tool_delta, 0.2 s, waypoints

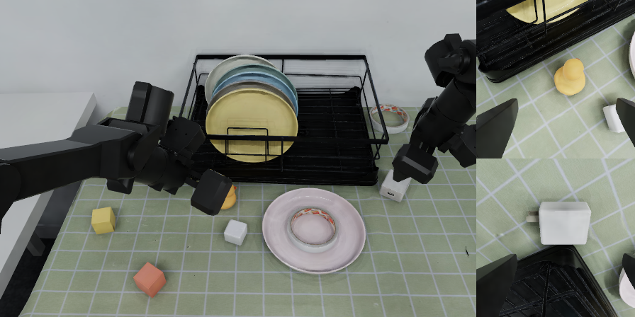R 286 545 513, -22 97 14, -55 0 -84, 83. L -96 524 461, 34 81 49, 82 0 -57, 77. Camera 630, -3 71 70, 100 4 0

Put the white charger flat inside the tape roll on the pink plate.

R499498525500500500495 L499499500501500499499
